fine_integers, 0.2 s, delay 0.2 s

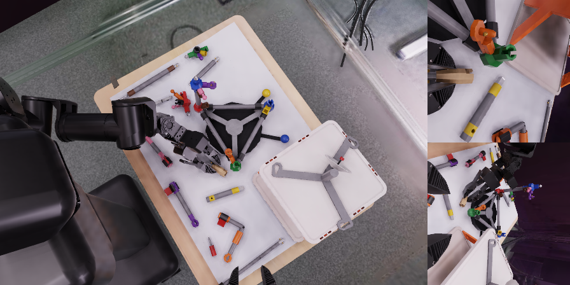R 296 -304 271, 44 77 -46, 87 -50 0, 51. L 377 -22 19, 31 -65 -69, -90 -43 0, 19. Camera 270 -193 1102, 13 21 -97, 85 -53 0
29614,-30445,27143,-20004,-11554,-12169,5091,37695,-2199,1855,21647,-13652,9278,1904

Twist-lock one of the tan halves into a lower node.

29614,-30442,27142,-20004,-11564,-12171,5080,37303,-1584,4717,21645,-13670,9259,0
